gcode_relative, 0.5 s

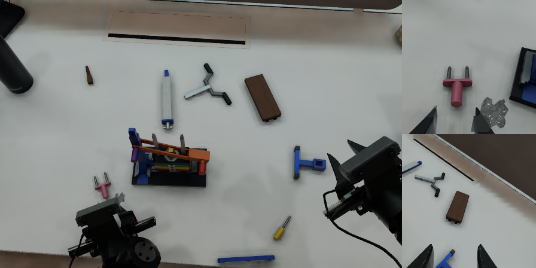R 379 -223 225, 84 41 -35, 52 -80 31, 37. L 315 198 36, 85 38 -38, 41 -91 0, 31. Camera 149 0 765, 42 2 -91, 5 -100 0

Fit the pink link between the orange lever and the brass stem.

T1 G91 G1 X-81.1 Y-52.8 Z-6.4 A6.3 B15.4 C-20.1 S36.7
T2 G91 G1 X0.6 Y0.6 Z-0.3 A0.1 B0.1 C-0.1 S31.8
